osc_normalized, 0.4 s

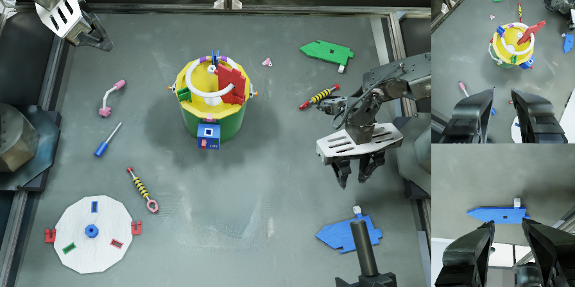R -84 -248 86, -35 -6 -93, 28 -96 -4, 33. L 73 202 305, 12 -51 -85, -83 -53 20, 23. Camera -374 3 836, 44 2 -90, 3 -100 -1

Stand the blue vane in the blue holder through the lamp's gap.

[-0.046, -0.071, -0.100, -0.030, 0.045, 0.003, 0.00, -0.004, 0.041, 0.022, -0.021, -0.048, -0.125, 0.25]
